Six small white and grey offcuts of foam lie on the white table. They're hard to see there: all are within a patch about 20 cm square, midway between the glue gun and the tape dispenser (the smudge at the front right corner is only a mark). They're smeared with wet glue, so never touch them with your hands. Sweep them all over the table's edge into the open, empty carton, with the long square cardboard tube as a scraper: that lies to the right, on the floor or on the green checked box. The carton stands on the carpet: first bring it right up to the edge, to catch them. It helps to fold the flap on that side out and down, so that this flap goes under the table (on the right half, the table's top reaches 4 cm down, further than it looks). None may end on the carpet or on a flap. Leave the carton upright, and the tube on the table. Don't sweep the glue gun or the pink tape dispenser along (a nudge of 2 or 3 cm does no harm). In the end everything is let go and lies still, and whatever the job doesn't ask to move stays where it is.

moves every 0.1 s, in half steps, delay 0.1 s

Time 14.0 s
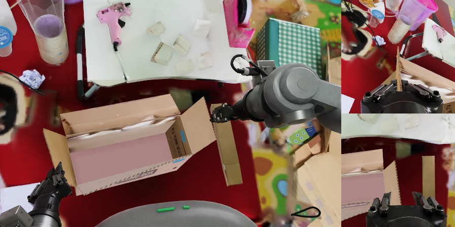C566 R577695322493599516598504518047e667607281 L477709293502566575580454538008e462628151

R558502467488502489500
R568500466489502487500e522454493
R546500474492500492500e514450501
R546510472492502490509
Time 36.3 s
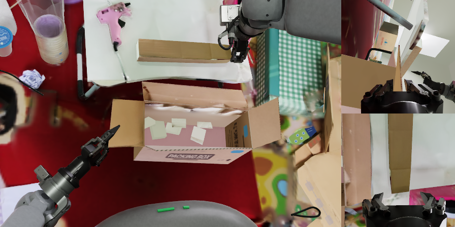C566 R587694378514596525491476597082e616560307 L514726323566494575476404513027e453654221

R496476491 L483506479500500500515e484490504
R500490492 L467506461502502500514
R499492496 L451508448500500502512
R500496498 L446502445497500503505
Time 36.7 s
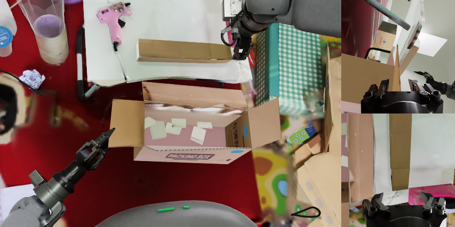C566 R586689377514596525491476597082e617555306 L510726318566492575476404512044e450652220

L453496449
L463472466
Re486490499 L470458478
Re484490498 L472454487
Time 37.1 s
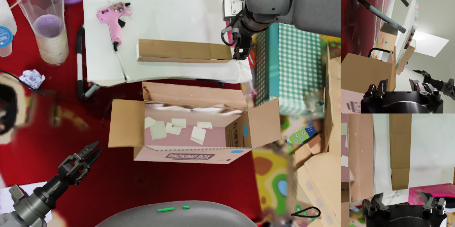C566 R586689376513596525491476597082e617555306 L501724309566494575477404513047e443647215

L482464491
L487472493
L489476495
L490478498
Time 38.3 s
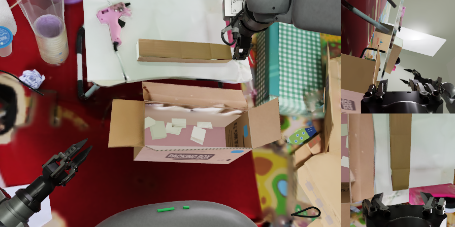C566 R586688376514596525491476597082e614553305 L494711306566494575477404513047e432636210

L496500501
L496500501
hold
hold
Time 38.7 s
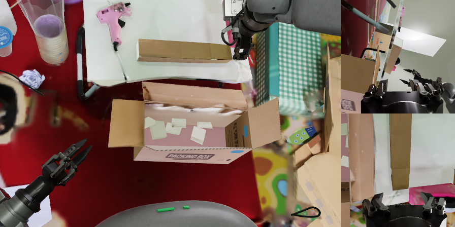C566 R586688376514596525491476597082e614553305 L494711306566494575477404513047e432636210

hold
hold
hold
hold
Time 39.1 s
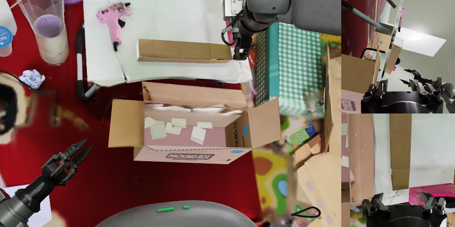C566 R586688376514596525491476597082e614553305 L494711306566494575477404513047e432636210

hold
hold
hold
hold
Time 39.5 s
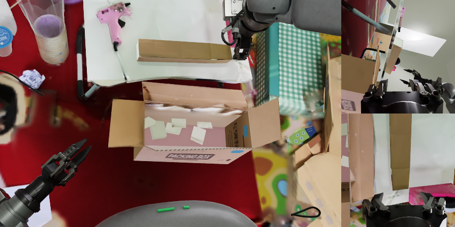C566 R586688376514596525491476597082e614553305 L494711306566494575477404513047e432636210

hold
hold
hold
hold
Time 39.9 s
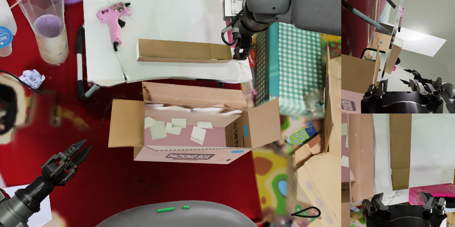C566 R586688376514596525491476597082e614553305 L494711306566494575477404513047e432636210

done
